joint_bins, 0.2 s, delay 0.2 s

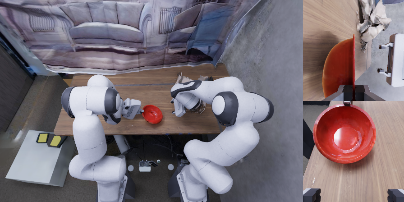R joints -58 17 61 -146 33 152 -73, 447 -163 132, 0 50 -86, 100 1 1, 77. L joints -7 22 3 -139 -86 111 111, 425 65 112, 0 -93 -38, 7 -38 92, 3. Camera -163 11 1124, 56 -2 -83, -3 -100 0

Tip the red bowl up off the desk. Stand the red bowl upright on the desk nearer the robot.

128 127 128 128 128 128 129 254 128 131 128 129 128 127 129 0
